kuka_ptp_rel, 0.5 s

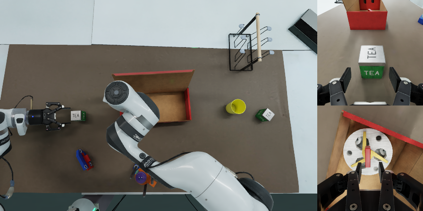R joints 36 45 11 -59 -10 105 -68, 562 113 110, 1 0 -100, 90 43 1, 35. L joints 6 26 20 -116 -63 92 149, 522 450 50, 10 -89 -44, -99 -10 -2, 73. Camera 458 11 882, 15 -2 -99, 1 -100 2

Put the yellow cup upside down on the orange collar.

R: PTP_REL {A1 -5.38, A2 -12.49, A3 -0.67, A4 -15.47, A5 2.36, A6 2.72, A7 6.94}
R: GRIP(88.0)
L: PTP_REL {A1 2.44, A2 -5.00, A3 0.66, A4 -0.37, A5 0.01, A6 -8.48, A7 -3.11}
L: GRIP(87.6)
